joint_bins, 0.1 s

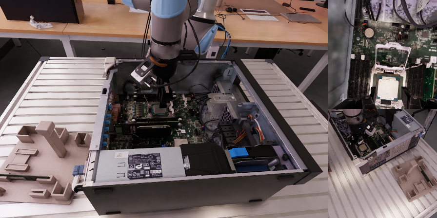R joints 59 -105 145 -129 -90 55, 315 -31 54, 0 0 -100, 100 9 0, 47. Camera 756 -92 474, -68 11 -72, 9 99 7

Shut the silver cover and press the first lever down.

135 127 128 130 128 93 120
